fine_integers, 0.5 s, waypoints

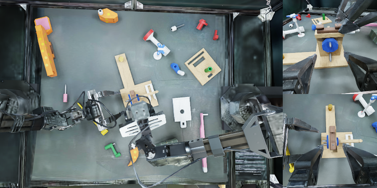R 7 -14 133, 67 22 -71, 31 -95 0, 43. L 18 45 79, 30 -91 -27, -95 -31 0, 63. Camera 10 10 846, 5 -6 -100, 1 -100 6
682,-1408,13264,-27687,-4337,-11313,4277,1794,4451,7892,16697,-12097,12602,6320

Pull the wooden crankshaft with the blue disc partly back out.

681,-1301,11487,-27555,-4289,-11427,4222,2312,2725,7635,16685,-12125,12612,6320
